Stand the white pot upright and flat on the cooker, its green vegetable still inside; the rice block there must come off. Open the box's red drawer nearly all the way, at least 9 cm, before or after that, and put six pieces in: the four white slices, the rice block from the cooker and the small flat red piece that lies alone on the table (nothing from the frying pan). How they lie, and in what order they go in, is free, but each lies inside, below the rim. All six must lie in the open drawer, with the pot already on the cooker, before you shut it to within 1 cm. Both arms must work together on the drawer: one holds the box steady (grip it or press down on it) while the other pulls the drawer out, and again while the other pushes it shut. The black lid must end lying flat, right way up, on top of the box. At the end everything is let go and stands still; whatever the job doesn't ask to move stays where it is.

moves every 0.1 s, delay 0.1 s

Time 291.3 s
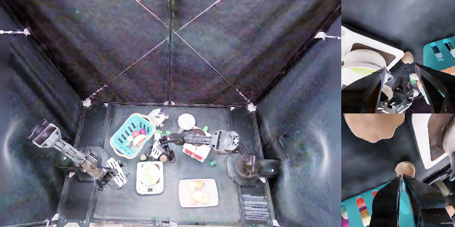C565 R472798321442577475471451418000 L448779296528593524440497580045

R495487497 L497507498501501503500
R495487496 L497508499502501503500
R496488497 L497507499502501503500
R496488497 L496508499502501503500
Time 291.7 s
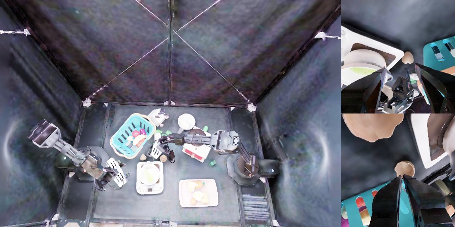C565 R472798321441577475471451418000 L448779296528593524440497580045

R495488497 L497507497501501503500
R496488498 L497508497501501503500
R496488497 L498507498
R495488497 L498507498501501502500
R495488497 L497507498502501503500
R496488498 L497507499502501503500
R495488498 L497508498502501503500
R495488498 L497508498501501503500
R495488497 L497507498501501503500
R496488497 L496507498501501503500
R495487498 L497507498
R495487496 L498507498501501502500
R496488495 L497507498501501503500
R493490497 L497507499502501503500
R490490496501499502500 L497508498502501503500
R490491495 L497508499502501503500
R491493495 L497507498501501503500
R490493495 L497508498501501503500
R490493496 L497507498502501503500
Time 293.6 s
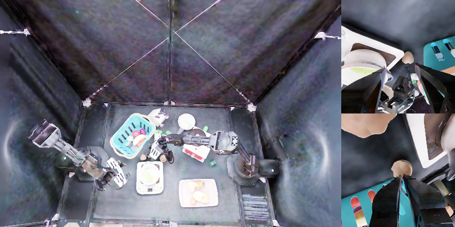C565 R469798320442577475472452417000 L448779296528593524440497580045

R490494494 L497507499502501503500
R489493496500499502500 L497507499501501503500
R490493495 L497507498501501503500
R490491494 L497507498502501503500
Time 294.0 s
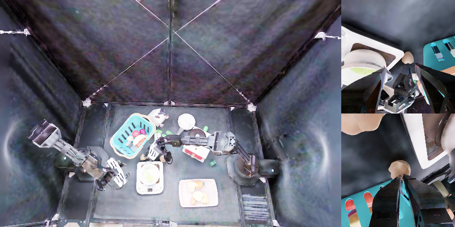C565 R467799319442577475472452417000 L448779296528593524440497580045

R490491494 L497507498502501503500
R490491495 L497508499501501503500
R490491495 L498507498
R490492494 L497507498501501503500
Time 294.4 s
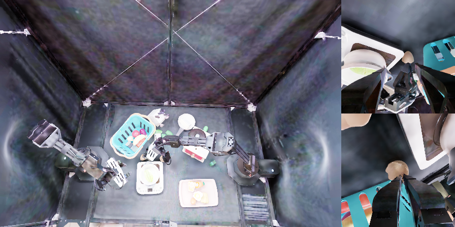C565 R465799318442577474473452417000 L448779296528593524440497580045

R490491494 L497507499502501503500
R489490495 L497507498502501503500
R489491494 L497508499501501503500
R490492495 L498507498
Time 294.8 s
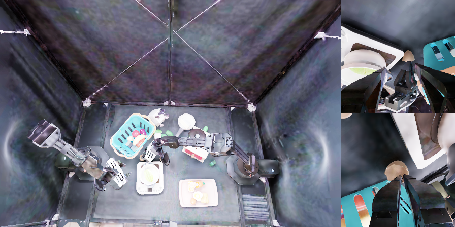C565 R463799317442577474473452417000 L448779296528593524440497580045

R490490496 L498507498
R490491494 L497507498502501503500
R490491496 L497507499502501503500
R490492493 L498507498
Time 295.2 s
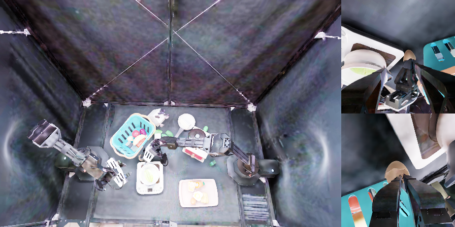C565 R460800316442577474473452417000 L448779296528593524440497580045

R490491494 L498507498
R490491494 L498507498501501502500
R493490497 L498507499
R495490497 L498507498501501502500
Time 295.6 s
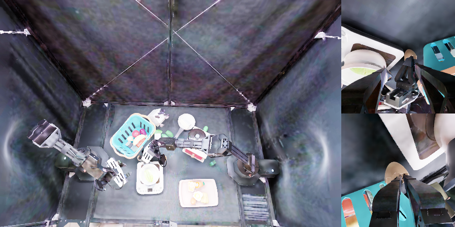C565 R458800315442577474473452417000 L448779296528593524440497580045

R495489498 L497508498502501503500
R496489498 L497507498501501503500
R496489499 L497508498502501503500
R496489498 L497507498502501503500
R496490498 L497507499502501503500
R496489499 L497507498
R496489499 L497507497501501503500
R496489498 L497507497501501503500
R496488498 L497507498
R496489498 L497508498501501503500
R497491497 L498507497
R496489497 L498507498
R496488498 L497507499502501503500
R496489498 L497507498502501503500
R496489498 L497507499501501503500
R496488498 L498507498
R496490498 L497507498
R496489499 L497508499502501503500
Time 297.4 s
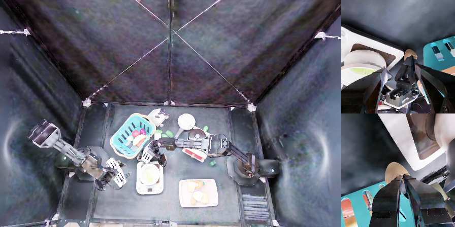C565 R458800315442577474473452417000 L448779296528593524441497580045

R496489498 L497507498502501503500
R496489498 L497507498
R496490498 L497508498
R496488498 L498507498
R496490498 L498507498
R496489498 L497507497
R497490498 L497508498501501503500
R497490496 L497507498
R497491495 L498507497
R497492495 L497507499
R496492494 L498507498
R496491494 L498506498
R498492496 L497508499501500503500
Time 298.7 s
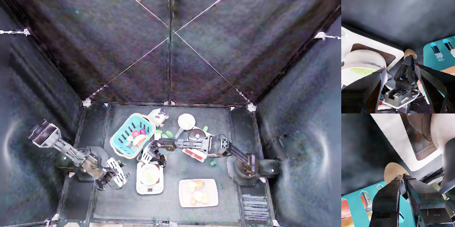C565 R458800314442577474473452417000 L448779296528593524441497580045

R497490498 L497507499
R498492498 L497507498
R498492497 L497507499
R498491497 L497508498502501503500
R498491497 L498507498
R498492499 L497507498
R498492498 L497508499501500503500
R498491498 L497507498
R498491498 L497507498
R497490498 L497507499
R498492498 L497507499501501503500
R498491498 L496508498502501503500
R498492497 L498507498
R498492497 L497507498
R498491498 L497507498
R498492498 L497508498501500503500
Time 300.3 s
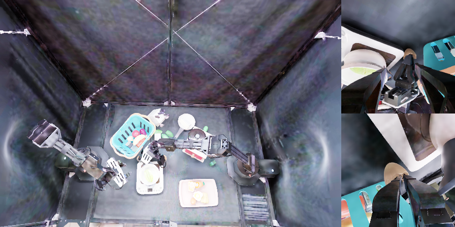C565 R458800314442577474473452417000 L448779296528593524441497580045

R498490498 L497508498501500503500
R498491497 L496508499501500503500
R498493497 L497507498501501503500
R498492497 L497507498501501503500
R497491497 L497507498501501503500
R498492497 L497507499502501503500
R498491497 L498506498
R498491497 L497507498
R498491498 L498507497
R498490496 L497507497
R498489498 L497508498
R499489498 L498507498
R499488498 L498506498
R499487497 L497507498
R499483499 L498507498
R499485498 L497507497
R498484498 L497507497
R498483498 L497507498
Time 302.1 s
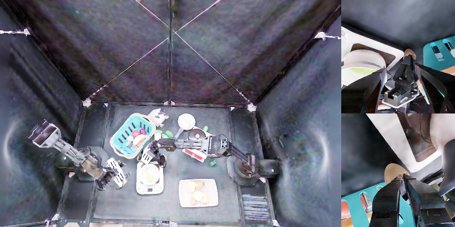C565 R458800313442578474473452417000 L448779296528593524440497580045

R499485498 L498507499
R499485499 L497507498
R499486498 L497507498
R498484498 L498507498
R499485499 L497508498
R498485498 L497507498
R498485499 L497508498501501503500
R499486499 L498506497
R498485498 L497507498
R498485498 L497507498502501503500
R498486498 L497507498
R498484499 L498507498
R498485498 L498507498
R498485498 L498507498
R498486498 L498506497
R498485499 L498506497
R499486498 L497507498
R498485499 L498507498
R497485498 L498506497
R498486498 L498507497
R498486498 L497507498
R498486499 L498506498
R498486498 L497507497
R498487498 L498507498
R498485499 L498506498
R498483499 L498506498
R498483499 L498507497
R499485501 L498507498
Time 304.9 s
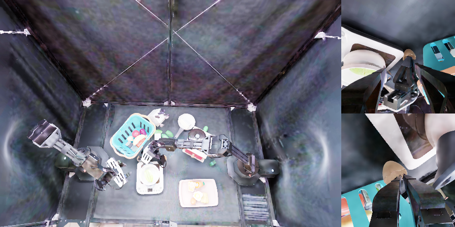C565 R458799313442577474473452417000 L448779296528593524440497580045

R499487501 L497507498
R499488500 L497507498
R499488501 L498506498
R499489500 L498507497
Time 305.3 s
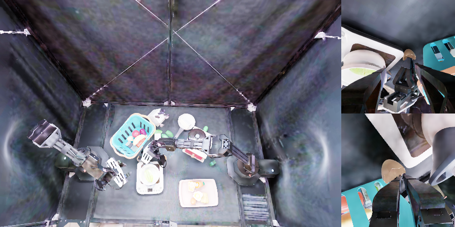C565 R458798313442577474473452417000 L448779296528593524440497580045

R499490500 L498507498
R498489501 L497507497
R499490502 L497507497
R499490502 L498506497
R499490501 L498507498
R498489501 L498507498
R498490500 L497507498
R499490502 L497507498
R499490501 L497507498
R499490502 L498506497
R499490502 L498507498
R498490501 L498507497
R499492501 L498506497
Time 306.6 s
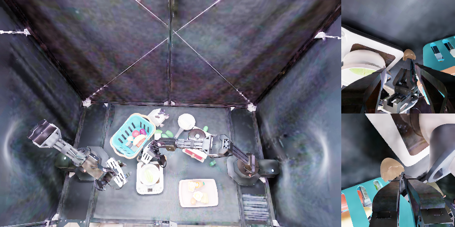C565 R458797313442577474473452417000 L448779296527593524440497580045

R499494501 L498507498
R499493500 L497507498
R499493501 L497507498
R499493501 L498507498
R500493500 L498507497
R499493501 L498506497
R499494502 L498506498
R499494501 L498506498
R499494501 L498507497
R499494501 L498507497
R499494501 L498507498
R500493500 L499506497
R505490503 L497507497
R510488505 L497507498
R516482509 L498506497
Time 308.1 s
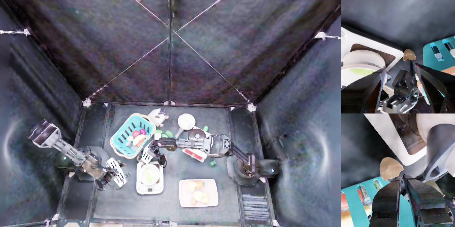C565 R459796313442577474473451417000 L448779296527593524440497580045

R521480511 L498507498
R529475515500501501514 L497507497
R536471517500501501509 L497507497
R547460515500501501528 L498506497
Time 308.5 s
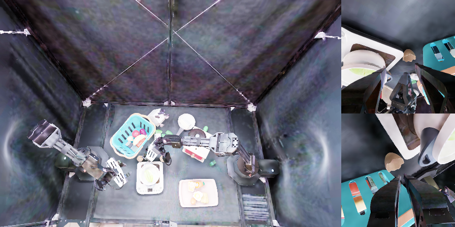C565 R467789316441577474474451417006 L448779296527593524440497580045

R556455514499500500522 L498506498
R552458512499500500527 L498507498
R545468510500500499515 L498507497
R526485507500501499508 L497507498
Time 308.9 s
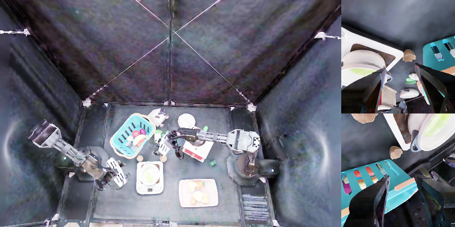C565 R484773320440576474474451417040 L448779296527593524440497580045

R512496503 L497507498
R503503501 L497507498
R502504502 L498507498
R502505502 L498506497
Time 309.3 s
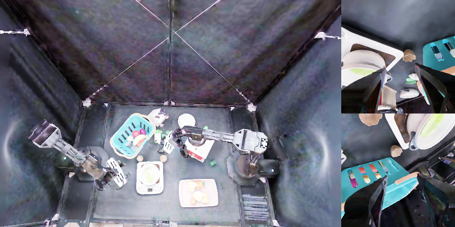C565 R489770321440576474474451417044 L448779296527593524440497580045

R501504503 L497507497
R501503501 L497507497
R502504502 L498506497
R501502501 L499506498
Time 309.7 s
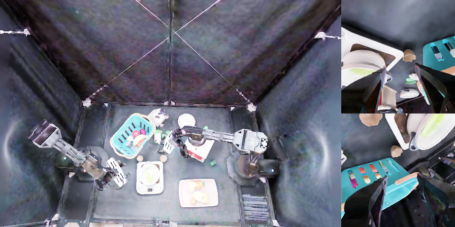C565 R489770321440576474474451417044 L448779296527593524440497580045

R502504502 L497507498
R501503501 L498507498
R500503501 L498507498
R501503501 L498506497
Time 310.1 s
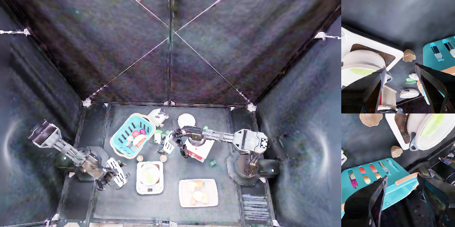C565 R489770321440576474474451417044 L448779296527593524440497580045

R501503502 L498506498
R501503502 L497507498
R501503501 L497507498
R500503502 L498507497
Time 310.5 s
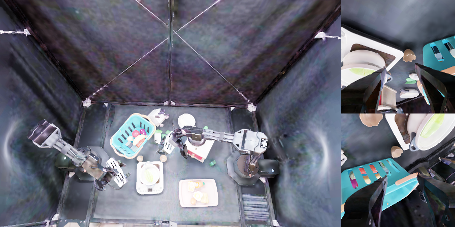C565 R489770321441576474474451417044 L448779296527593524440497580045

R500502501 L497507497
R501503501 L497507497
R501503502 L498507498
R501502502 L498506497
R500503501 L498507498
R501503502 L497507498
R500502501 L498506497
R500503501 L498507497
R501503501 L498506497
R500502501 L498507497
R500502502 L497507498
R501503502 L497507498
L498507498
R500503501 L498507497
L498506498
R500502502 L498506497
R501503501 L498506497
R500503502 L497507498
done
